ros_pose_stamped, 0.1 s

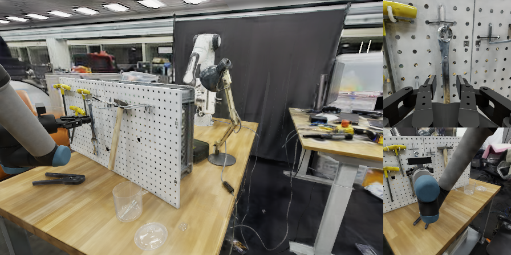R 627 318 249, 93 -36 0, -36 -93 -1, 32. Camera 157 -445 468, 84 45 -30, 48 -88 2
pose: {position: {x: 0.6270, y: 0.3180, z: 0.2488}, orientation: {x: 0.696, y: -0.132, z: 0.695, w: 0.127}}
gripper: {position: 0.0320}

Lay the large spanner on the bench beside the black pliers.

pose: {position: {x: 0.6320, y: 0.3164, z: 0.2488}, orientation: {x: 0.695, y: -0.131, z: 0.695, w: 0.127}}
gripper: {position: 0.0322}
